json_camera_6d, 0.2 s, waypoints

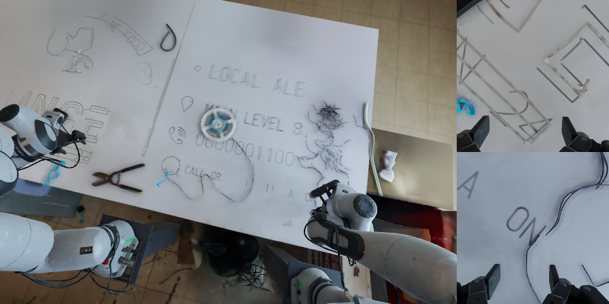R 402 249 1014, 0 26 97, 91 -41 10, 64. L -700 -19 1058, -3 29 96, 86 -48 17, 89. Camera 1076, 0 -25 -97
{"right": {"position": [0.402, 0.249, 1.014], "rotation": [-0.420, -0.877, 0.234, 0.907, -0.407, 0.103], "gripper": 0.064}, "left": {"position": [-0.700, -0.019, 1.058], "rotation": [-0.510, -0.826, 0.239, 0.860, -0.480, 0.174], "gripper": 0.089}}

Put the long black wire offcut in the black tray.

{"right": {"position": [0.401, 0.251, 1.027], "rotation": [-0.420, -0.879, 0.226, 0.907, -0.409, 0.099], "gripper": 0.052}, "left": {"position": [-0.730, -0.038, 1.065], "rotation": [-0.368, -0.894, 0.256, 0.929, -0.346, 0.129], "gripper": 0.089}}
